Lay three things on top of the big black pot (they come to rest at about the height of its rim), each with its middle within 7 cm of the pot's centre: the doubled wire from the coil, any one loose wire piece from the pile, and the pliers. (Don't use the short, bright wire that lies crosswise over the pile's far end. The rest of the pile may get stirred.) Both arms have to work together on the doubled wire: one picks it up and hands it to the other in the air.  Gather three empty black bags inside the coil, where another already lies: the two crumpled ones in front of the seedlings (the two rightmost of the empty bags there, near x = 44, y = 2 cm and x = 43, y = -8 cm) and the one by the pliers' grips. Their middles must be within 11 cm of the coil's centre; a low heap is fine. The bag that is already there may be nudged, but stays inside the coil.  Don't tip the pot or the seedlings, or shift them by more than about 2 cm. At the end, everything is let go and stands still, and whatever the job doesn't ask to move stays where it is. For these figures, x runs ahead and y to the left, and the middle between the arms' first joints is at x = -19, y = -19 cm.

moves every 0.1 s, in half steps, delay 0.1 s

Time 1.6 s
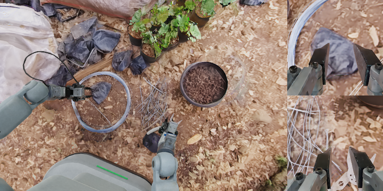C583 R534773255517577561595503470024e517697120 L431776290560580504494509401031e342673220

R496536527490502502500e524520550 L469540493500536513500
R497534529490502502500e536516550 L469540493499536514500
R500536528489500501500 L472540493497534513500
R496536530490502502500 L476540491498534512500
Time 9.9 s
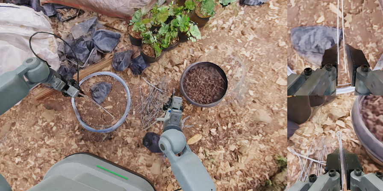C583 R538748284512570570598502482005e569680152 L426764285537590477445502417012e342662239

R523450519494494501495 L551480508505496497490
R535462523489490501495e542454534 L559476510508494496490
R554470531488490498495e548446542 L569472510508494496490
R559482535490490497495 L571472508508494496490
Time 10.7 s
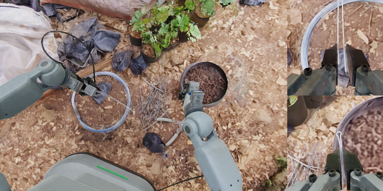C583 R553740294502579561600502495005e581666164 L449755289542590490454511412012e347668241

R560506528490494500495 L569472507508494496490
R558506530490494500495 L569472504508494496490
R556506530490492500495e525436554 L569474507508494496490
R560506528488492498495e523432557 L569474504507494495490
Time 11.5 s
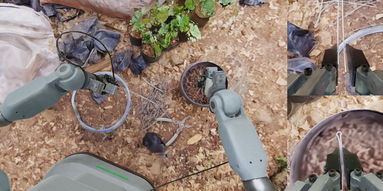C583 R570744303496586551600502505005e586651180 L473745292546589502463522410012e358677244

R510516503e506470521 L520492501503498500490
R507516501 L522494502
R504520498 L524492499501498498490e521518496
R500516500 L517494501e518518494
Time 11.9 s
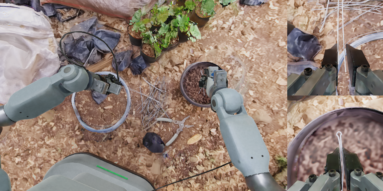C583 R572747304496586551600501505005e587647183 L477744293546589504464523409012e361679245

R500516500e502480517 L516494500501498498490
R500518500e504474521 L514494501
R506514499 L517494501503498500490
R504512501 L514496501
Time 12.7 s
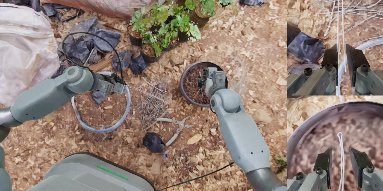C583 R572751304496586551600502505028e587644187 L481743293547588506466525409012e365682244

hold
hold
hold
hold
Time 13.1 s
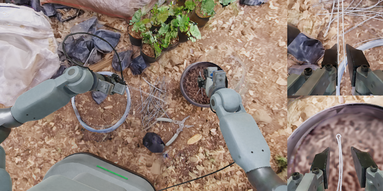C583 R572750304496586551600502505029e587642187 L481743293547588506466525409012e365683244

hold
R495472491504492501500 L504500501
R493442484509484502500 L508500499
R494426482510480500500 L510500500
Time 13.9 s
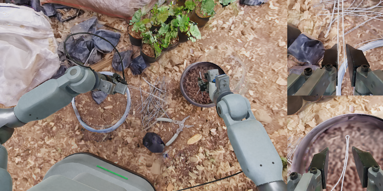C583 R566738300485583554596500528037e591635180 L483743293547588506466525409011e368685244

R435496478506464492500 L513500503
R428500477508464494500 L515498504
R428500477507466495500 L516500500
R430500479507464495500 L516500500e519514495
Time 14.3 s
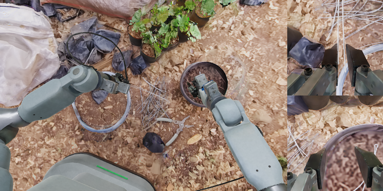C583 R552738295475581553586493551039e591632179 L486743294547588507466525409011e371687244

R428498480507464495500 L516500500e521516494
R427500479507464495500 L516498500
R427500479508464494500 L513500503
R428500477506464492500 L515498504
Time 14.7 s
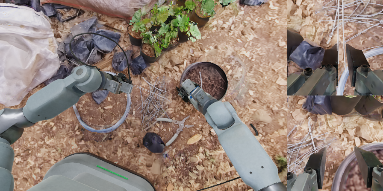C583 R539738291465580550569486571039e591631181 L488743294547588507466525409011e374689244

R425498478505464494500 L514500501
R431498483505468497500e496506512 L516500500
R443498484505472497500e495510509 L513500500
R455500486505478497500 L510500500e515510494
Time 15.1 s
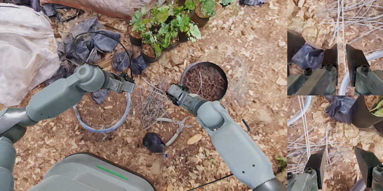C583 R526739287458580544550480584039e590631184 L491742294547588506466525409011e376689244

R469498493503488500500 L506500499e512510492
R475500493501490498500 L506498499
R478500492501488498500 L504500501
R475498493503488500500 L504500501
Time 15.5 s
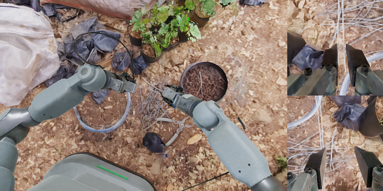C583 R520739286455579541542478588039e590631186 L492743294547588506466524409011e378690244

R481498495503490500500 L504498501
R481498495501492498500 L504498501
R483498496501492498500 L506498499
R484498495501492498500 L506500499
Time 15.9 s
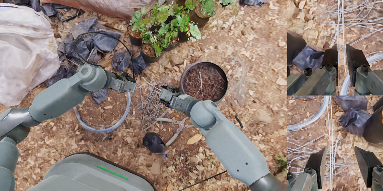C583 R517738285453579539537477590039e589631187 L492742295547588507466525409011e379691244

R484500495501492498500 L506500499e509508492
R488498498 Le508508494
R493498499
hold
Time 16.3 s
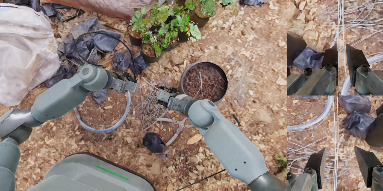C583 R515738285453580538534476591039e589631189 L493742295547588507466525409011e380691243

hold
R492510504
R487520507
R487524507
R495516503
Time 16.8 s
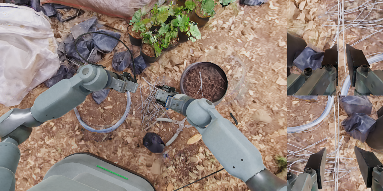C583 R513741286453579538533476591039e588632190 L493742295547588507466525409011e380692243

R495512503
R495512503
R492514504
R493514505
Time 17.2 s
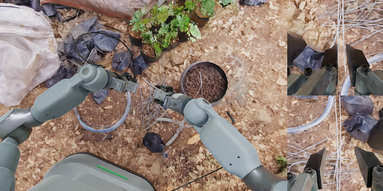C583 R512743286453579538533476591039e587634192 L493742295547588507466525409011e380692243

R493514505
R495512503
R497506503500500500461
R499502502500500500461
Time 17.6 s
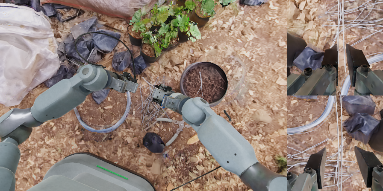C583 R511745287453580538533476591027e586635194 L493742295547588507466525409011e380692243

R500502500502500501473
R500500500502500501492
R500500500500500500492
R500500500500500500492
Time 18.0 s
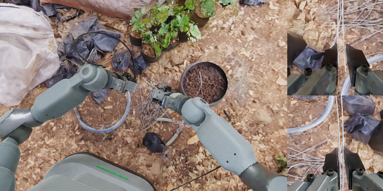C583 R511745287452579538533476591008e586635194 L493742295547588507466525409011e380692243

hold
L500500500500500500530
L500500500500500500530
R511500499 L486474499500500500525
R522500495 L470448496500500500508
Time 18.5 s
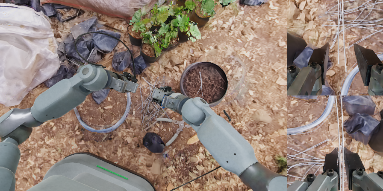C583 R511745287452579538533476591008e587635193 L492741294546588505466524409039e379691243

R547494502 L469452506501494496540
R562490509 L478470511499490492540
R573486518 L482490509494486488540
R571486517 L486494511494482485533
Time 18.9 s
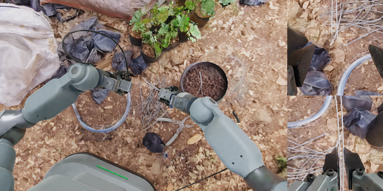C583 R521744288452579538533476592008e588633190 L488735295551586507473524407081e374691240

R573486515 L486500511493480487521
R574486517e505500481 L488500511493480487511
R576488518e505504484 L490500512494480485500
R573490518 L487502513494480485500
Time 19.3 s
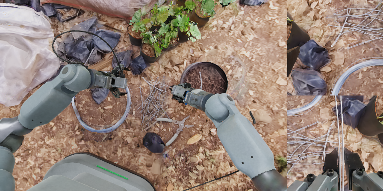C583 R534741290452579538532476592008e589632188 L485735297558581510488521403101e372694231

R573494515497506500492 L486502511494480485500e512526440
R574496517496510502492 L487500513493480484500e518528440
R574496519492514504492 L488502511491480485500
R574498517488518506492 L485502516493480487500
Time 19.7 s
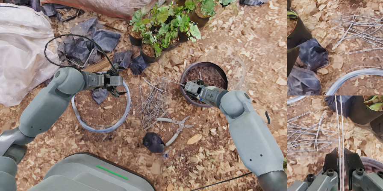C583 R548740292452580537538481591008e589632188 L483735299565575515504516401101e374698220

R574502517488518506492 L486504514493480487500
R574504517488518506492 L486506514494480485500e524520445
R574508514487520507492e491522514 L486504514493480484500e528520443
R574510514487520507492e489526517 L483506515491478485500
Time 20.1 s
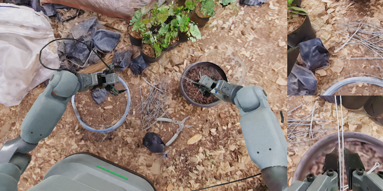C583 R562740295453581535549492587008e588634190 L481736301571568520518510402101e377701211

R546506510493512505492 L486504511496486492500
R541508510495510503492 L491504505495490493500
R538512508491512505492 L492500509495488491500
R544512510492514504492 L491502511496488492500
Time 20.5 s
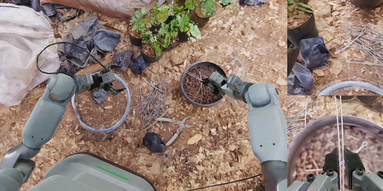C583 R570742297452581534557499582008e586637193 L479736303573564524528504404101e380703205

R529508506496508502492 L492504506498492496500
R513514503 L493502505498494496500
R503520503 L495500506498494496500
R503522500 L494502508498492496500
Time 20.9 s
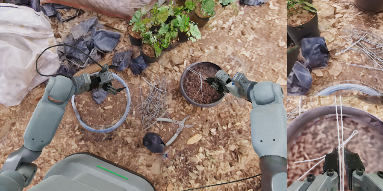C583 R574745298453581534560501580008e584639196 L477737304574562527532502405101e382703202

R506518499 L495502506498494496500
R504516501 L495502503498494496500
R503516503 L495500506498494496500
R503516503 L496500505498496496500e493498496
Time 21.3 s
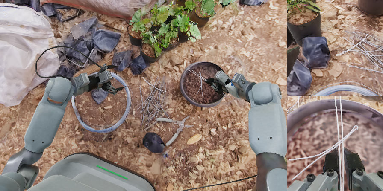C583 R575748297453581534560501580008e583642198 L477737304575560528536499407101e382704200

R502512501 L495500506e489496501
R502506501500502500522 L495506503
R499502502500502500522 L500504500
R499502502500500500518
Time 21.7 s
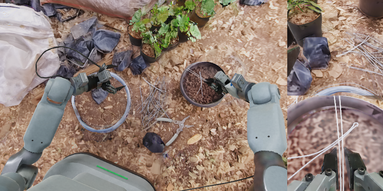C583 R576750298453582534560501580024e582643199 L476737305575559529537499407101e382703200

R498500499499500502506
hold
hold
hold
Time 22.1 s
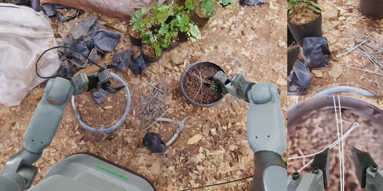C583 R576750297453582534560502580029e583642197 L476737305575559529537499407101e382704199

R502472491500512500514 L495510506500490500500
R505444484500524500514 L493518512501484498500
R500436482502520501510 L495518506500486497500
R477460468503520503500 L491520514501482498500
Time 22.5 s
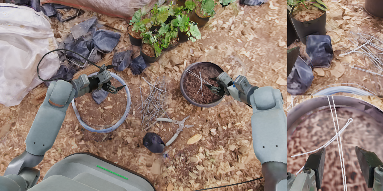C583 R578743295458582539570502571043e588638187 L476740306573559535544499410101e384704196

R464484450503526503500 L490526518501478498500e505498475
R458500432502524504500 L491530514498476499500e499498476
R449506433502522504500 L491534511500478500500
R452506435500522503500e507506413 L495530509500478497500
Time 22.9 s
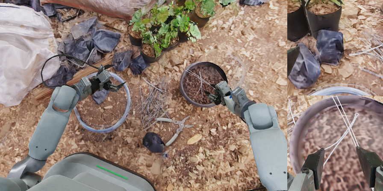C583 R573741285467581549583500555043e592634170 L473745310566557548559500419101e386704191

R453506434500522503500e503506414 L494532511500478497500e508500481
R454506436503524503500 L489530517501478498500e498498490
R455510435502524504500 L491532511500480500500
R456516433502526504500 L494530511498478499500
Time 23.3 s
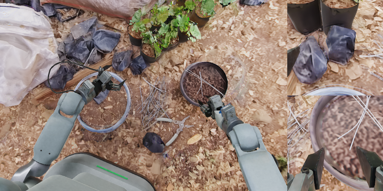C583 R567743272476580556592500538043e593634155 L471751314558556559571500430101e389704187

R459520436502528504500 L496528512500478497500e510500490
R457528436500528503500 L493526515501476498500e498500499
R460536439500530503500 L493530512500478500500
R462544443493532505500 L498532512496484502500
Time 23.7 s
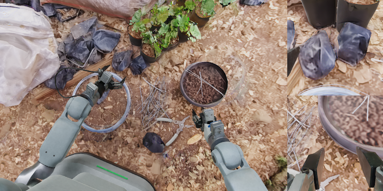C583 R562748261490578561599500516043e592634147 L469756317548555568582499443101e392704186

R466550444488532506500 L493534518492488504500e497506529
R470552458487532503500 L490530525491490505500e485506544
R472558462487532503500 L490530525492492506500
R476562470489530504500e489554522 L495530525491490505500
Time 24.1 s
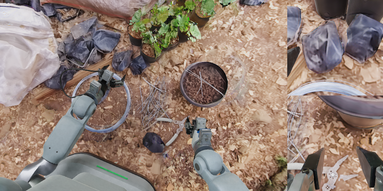C583 R558759252503583555599502490043e591640149 L466763320540561568587499450101e393705190

R480566474488530506500e487558523 L493532525488488506500e503506544
R486568476487532503500 L490530528489488504500e495504550
R489566478489532501500 L490530528491490508500
R487564474489532504500 L497532523489490507500
